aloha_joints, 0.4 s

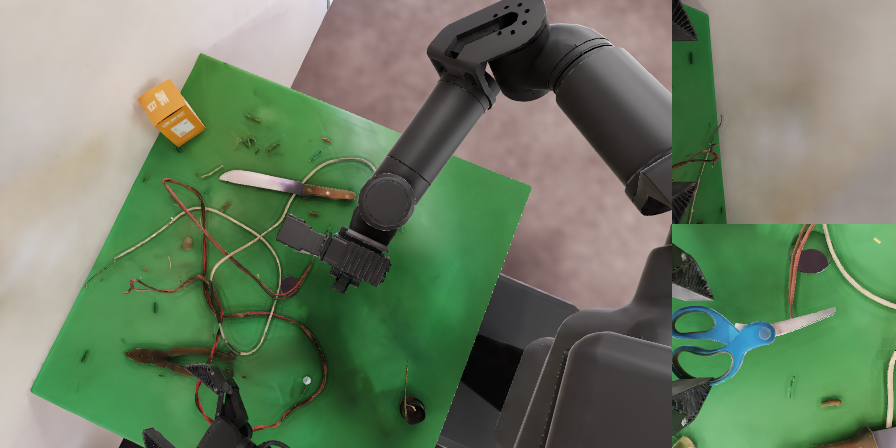R joints -62 -43 92 -117 -145 11 -79, 300 -84 62, 0 0 -100, -1 -100 0, 66. L joints 19 12 4 -137 14 38 -1, 485 233 218, 96 -12 -25, -12 -99 2, 108. Camera 305 -26 918, 6 -13 -99, -91 -42 0
[0.338, 0.204, 0.066, -2.391, 0.238, 0.668, -0.017, 1.00, -1.080, -0.746, 1.612, -2.042, -2.530, 0.184, -1.370, 0.62]

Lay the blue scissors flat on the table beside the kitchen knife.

[0.338, 0.204, 0.066, -2.391, 0.238, 0.668, -0.017, 1.00, -1.115, -0.706, 1.661, -2.046, -2.563, 0.042, -1.366, 0.41]
